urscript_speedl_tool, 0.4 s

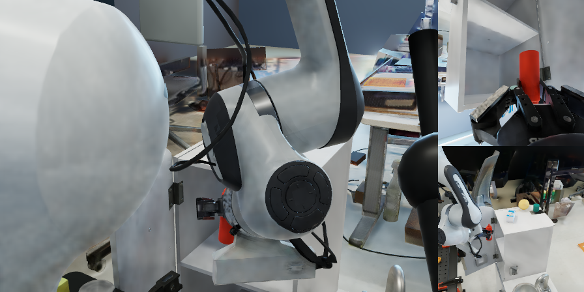R 20 378 730, -17 50 85, -98 -3 -17, 33. Camera 341, 0 35 94, 100 0 0

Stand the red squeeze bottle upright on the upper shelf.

speedl(in_tool([0.030, 0.004, 0.111, -0.01, -0.01, -0.01]), a=5)
rq_move(255)
